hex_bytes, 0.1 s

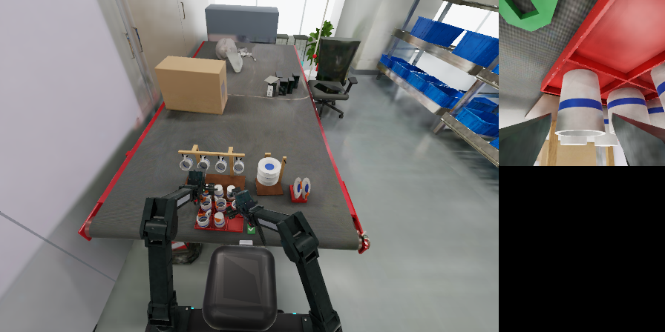R -32 871 547, -32 72 62, -89 0 -46, 66. L -212 843 641, 3 74 67, -100 0 4, 59. Camera 930, 2 72 69, 100 -3 0

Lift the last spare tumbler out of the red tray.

80780180D800800800401800800800800800800521
